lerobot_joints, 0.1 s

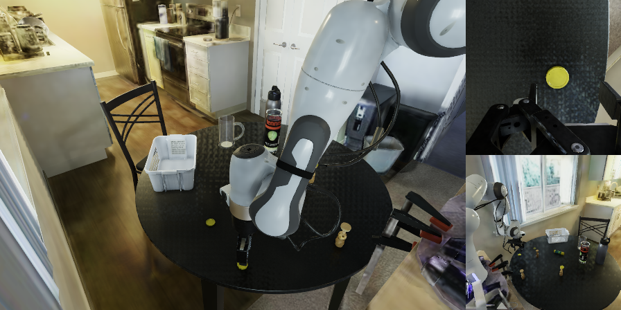R joints 39 63 -1 -105 10 168 -9, 443 345 65, -3 1 -100, -64 77 3, 69. Camera 90 678 722, 65 -52 -55, -63 -78 1
{"j1.pos": 39.5, "j2.pos": 63.0, "j3.pos": -0.7, "j4.pos": -105.0, "j5.pos": 10.1, "j6.pos": 167.6, "j7.pos": -9.2, "grip.pos": 79}

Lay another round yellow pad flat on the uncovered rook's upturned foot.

{"j1.pos": 41.8, "j2.pos": 68.1, "j3.pos": -2.7, "j4.pos": -100.2, "j5.pos": 10.5, "j6.pos": 168.7, "j7.pos": -6.3, "grip.pos": 78}
